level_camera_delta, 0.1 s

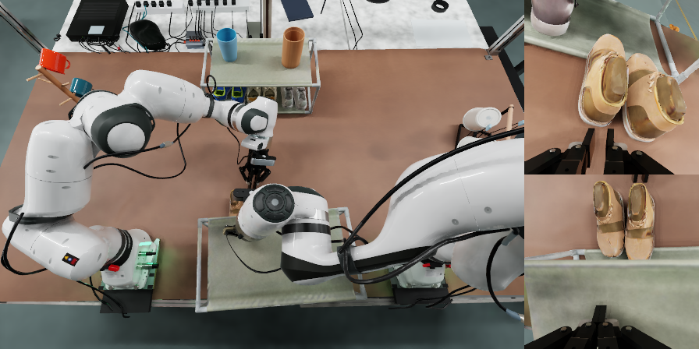R -69 729 79, -25 97 -3, 97 25 5, 0. L -54 902 282, -19 65 -74, -94 -34 -5, 16. Camera 932, -1 94 35, 100 1 0

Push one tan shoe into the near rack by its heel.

R500516506501499500500 L501506478501499500500
